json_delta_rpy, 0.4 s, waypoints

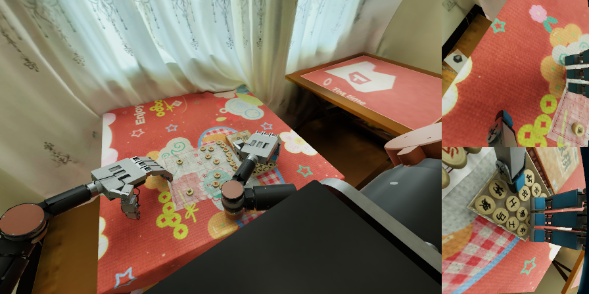R 481 -430 15, -8 -14 -99, 9 98 -15, 23, tips -99 -67 135, -93 -102 130, -68 -119 127, -42 -133 122. L 526 47 32, -3 24 -97, 78 -60 -17, 145, tips -104 36 147, -159 207 125, -127 221 126, -95 234 127. Base. Head -32 46. Camera 120 -32 613, 60 -36 -71, -52 -85 0

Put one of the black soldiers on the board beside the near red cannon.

{"right": {"position": {"x": 0.3, "y": -1.1, "z": -0.6}, "rotation": {"roll": 0.2, "pitch": 0.2, "yaw": -0.4}, "grip": 0.10, "thumb": {"thumb_x": 0.2, "thumb_y": -1.1, "thumb_z": -0.8}, "index": {"index_x": 1.1, "index_y": 1.6, "index_z": -1.1}, "middle": {"middle_x": 8.3, "middle_y": 14.0, "middle_z": -11.8}, "ring": {"ring_x": 7.5, "ring_y": 13.9, "ring_z": -12.2}}, "left": {"position": {"x": 0.0, "y": 0.2, "z": -0.1}, "rotation": {"roll": 0.1, "pitch": 0.0, "yaw": 0.0}, "thumb": {"thumb_x": -0.6, "thumb_y": -0.2, "thumb_z": 0.0}, "index": {"index_x": 0.3, "index_y": -0.5, "index_z": 0.3}, "middle": {"middle_x": -0.2, "middle_y": 0.3, "middle_z": -0.2}, "ring": {"ring_x": -0.1, "ring_y": 0.3, "ring_z": -0.1}}, "base": {"forward": 0.0, "left": -0.1, "turn_left": 0.0}, "head": {"pan": 0.2, "tilt": -0.1}}
